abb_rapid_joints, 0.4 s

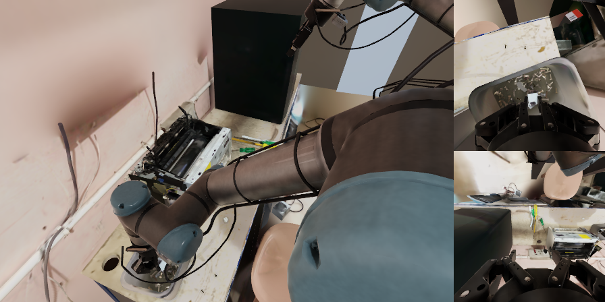R joints 45 -128 111 -94 -71 -42, 365 -356 426, 46 0 -89, -1 100 0, 87. L joints 77 -68 114 -136 -90 2, 548 310 26, 0 0 -100, 25 97 0, 26. Camera 267 509 711, 27 -69 -67, -93 -36 0
T_ROB_R: MoveAbsJ [45.5,-127.6,111.3,-93.7,-70.9,-41.8], vmax, fine, tool0;
T_ROB_R: g_MoveTo 87.2;
T_ROB_L: MoveAbsJ [76.7,-68.0,113.7,-135.5,-90.4,1.5], vmax, fine, tool0;
T_ROB_L: g_MoveTo 25.9;

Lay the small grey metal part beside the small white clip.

T_ROB_L: MoveAbsJ [76.7,-69.5,113.0,-133.4,-90.4,1.6], vmax, fine, tool0;
T_ROB_L: g_MoveTo 0.3;
